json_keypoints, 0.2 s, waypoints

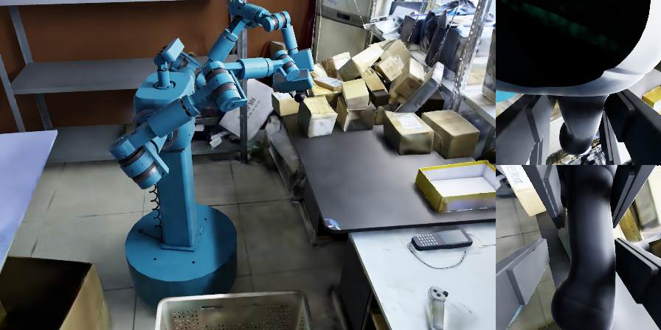R 537 144 203, 28 61 -74, 96 -12 26, 56. L 546 185 207, 31 -18 -93, 93 -13 33, 40. Camera 501 -1558 992, -9 82 -56, 99 11 0
{"right": {"points": [503.8, 70.7, 291.9, 501.0, 148.2, 192.9, 573.3, 139.5, 212.8]}, "left": {"points": [509.5, 206.3, 319.5, 574.1, 180.6, 217.3, 518.4, 188.5, 197.5]}}

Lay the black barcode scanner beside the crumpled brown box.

{"right": {"points": [497.7, 49.6, 313.2, 495.7, 127.5, 214.5, 567.8, 118.3, 234.5]}, "left": {"points": [508.4, 213.4, 320.3, 553.6, 190.3, 211.2, 534.9, 192.9, 204.7]}}
